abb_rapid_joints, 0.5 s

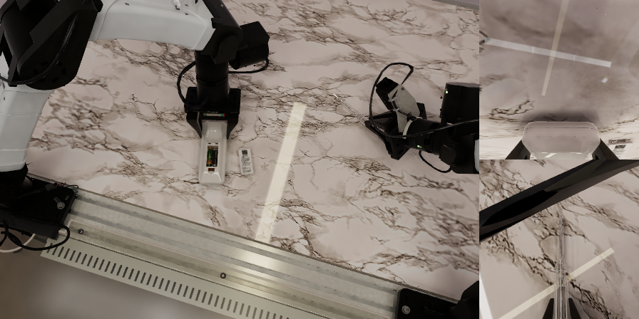R joints 16 106 38 20 -33 -31, 345 -210 20, 39 67 -63, 86 -50 0, 12. L joints -46 129 94 -66 18 -57, 231 95 15, -33 -10 -94, 24 -97 2, 51. Camera -101 -39 701, 39 9 -92, 28 -96 2
T_ROB_R: MoveAbsJ [16.4,106.3,38.2,19.7,-32.8,-31.1], vmax, fine, tool0;
T_ROB_R: g_MoveTo 11.8;
T_ROB_L: MoveAbsJ [-45.8,129.2,94.2,-65.5,18.1,-57.5], vmax, fine, tool0;
T_ROB_L: g_MoveTo 50.9;

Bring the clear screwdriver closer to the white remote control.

T_ROB_R: MoveAbsJ [15.9,98.9,39.7,8.7,-32.3,-31.9], vmax, fine, tool0;
T_ROB_R: g_MoveTo 0.0;
T_ROB_L: MoveAbsJ [-46.0,129.7,93.6,-66.3,17.1,-56.7], vmax, fine, tool0;
T_ROB_L: g_MoveTo 29.9;
